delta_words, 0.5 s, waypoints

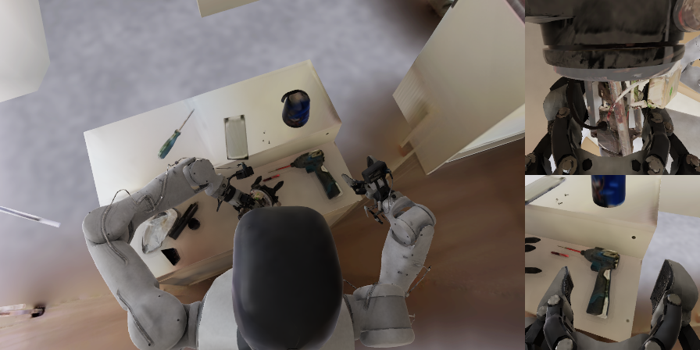R 287 1012 366, -53 27 80, 83 -3 56, 94. L -31 1138 252, 75 57 -35, 57 -82 -11, 63. Camera 1243, -1 95 32, 100 1 0

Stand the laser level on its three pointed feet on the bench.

R left 65 down 31 near 29 tipnear 1 ccw 15 tipright 1 close 1 L right 11 up 29 away 3 tipnear 17 ccw 13 tipright 1 close 41
